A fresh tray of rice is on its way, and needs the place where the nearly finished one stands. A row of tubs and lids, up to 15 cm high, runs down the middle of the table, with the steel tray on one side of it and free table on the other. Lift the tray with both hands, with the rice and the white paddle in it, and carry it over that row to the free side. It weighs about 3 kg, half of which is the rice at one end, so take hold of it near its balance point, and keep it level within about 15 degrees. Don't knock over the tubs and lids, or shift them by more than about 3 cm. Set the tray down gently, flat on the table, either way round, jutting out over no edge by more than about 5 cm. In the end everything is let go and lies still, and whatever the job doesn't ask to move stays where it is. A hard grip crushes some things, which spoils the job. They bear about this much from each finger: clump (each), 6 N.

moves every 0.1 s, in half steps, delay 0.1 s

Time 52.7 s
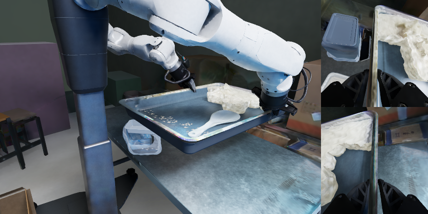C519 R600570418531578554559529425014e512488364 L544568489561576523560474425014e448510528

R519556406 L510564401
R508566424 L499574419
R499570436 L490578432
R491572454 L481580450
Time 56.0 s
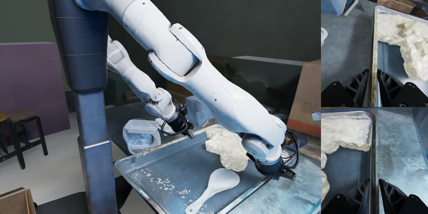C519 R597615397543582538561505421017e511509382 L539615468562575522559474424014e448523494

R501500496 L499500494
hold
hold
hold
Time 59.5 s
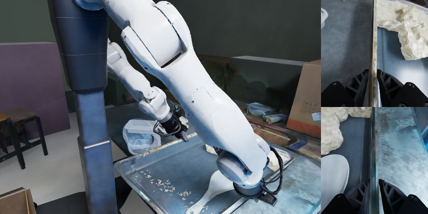C519 R571615377538582543560513421016e500500360 L531615461559579517559473424013e445525498

R502498500500500498485 L502498500500500500488
hold
hold
R504494501 L502496500
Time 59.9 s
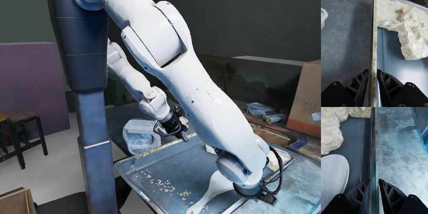C519 R571615377539582543561513421016e500499360 L531615461558579517559473424013e445525498

R503492503500500502490 L502494500498500501490
R505484503497500503490 L506488501495500503490
R510478502497500503490 L508484502495500503490
R518476509497498503490 L517482506495500503490
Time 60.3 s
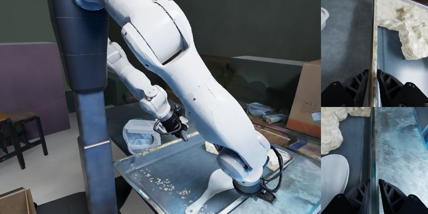C519 R570614378536584541560513421016e501498360 L531614462556581515559473424013e446524499

R526478513498500501490 L524482510
R538480522 L535484519498498500490
R543486525499500498490 L541488525
R550488531 L546490530
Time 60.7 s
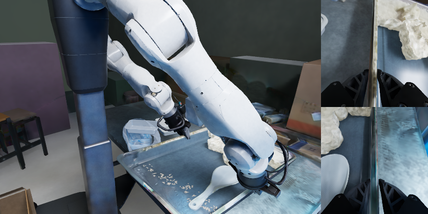C519 R575612381534586539560513421016e503497361 L535613465554583514560473425013e448522500

R552490533 L548492532
R552490533 L548492530
R552490533 L548492530
R546494530 L543494527
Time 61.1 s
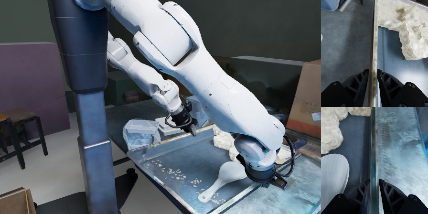C519 R583612387534586539560513421016e506501366 L543613471554583514560473425013e451520498

R543496527 L537496524
R533502518505500495490 L529500515503500495490
R524504510506500493490 L522502512504500493490
R516508504504502493490 L514504503504502493490
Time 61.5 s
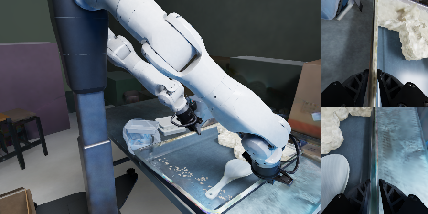C519 R588613391535584541560513421016e509505373 L548614475556582515560473425013e454518495

R510508500504502493490 L508506500503502495490
R509506498503502495490 L505502497503500495490
R507502496 L505500495
R507500498 L505498495
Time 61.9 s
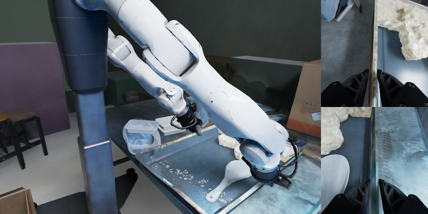C519 R589615391538582543560514421015e509508376 L549615476558580517559473424013e454518492

R505500497 L503498497
L503498497
L503498497
hold
